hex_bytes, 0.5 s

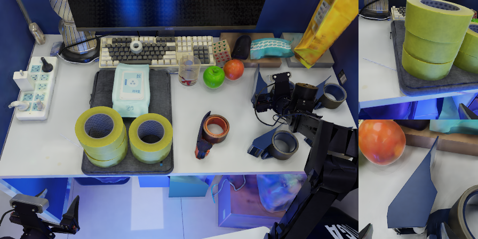R 344 784 578, -23 55 80, 96 1 27, 59. L -258 735 201, 24 24 94, 97 -15 -21, 88. Camera 858, 5 86 51, 100 -6 0

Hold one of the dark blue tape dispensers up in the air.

7A17FE8D3800800800508800800800800800800000
